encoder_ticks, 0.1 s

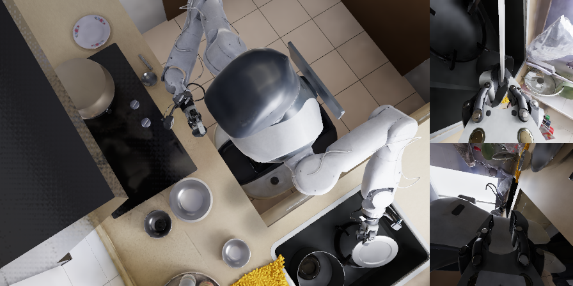R joints 53 26 -86 -126 38 -28 49, 188 -107 353, 9 100 0, 18 -2 -98, 34. L joints -2 91 53 -110 -70 -13 -7, -134 604 233, 40 68 -62, 32 52 79, 6. Camera 299 158 1574, -11 -16 -98, -84 54 0
2647,2346,1071,615,2479,1728,2610,34,2026,3085,2656,802,1256,1897,1973,6

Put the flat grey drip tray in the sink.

2647,2346,1071,615,2479,1728,2610,35,1906,3057,2704,913,1312,1866,1988,0
